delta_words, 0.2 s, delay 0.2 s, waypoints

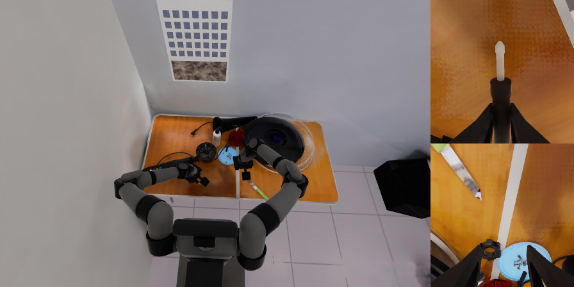R 149 1168 540, 1 100 0, -99 1 -11, 44. L -128 1259 510, 0 100 1, -60 0 -80, 17. Camera 1300, 0 86 51, 100 0 0

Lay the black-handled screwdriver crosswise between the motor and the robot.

R up 1 tipaway 1 open 1 L right 24 up 1 away 2 tipnear 1 ccw 9 close 6
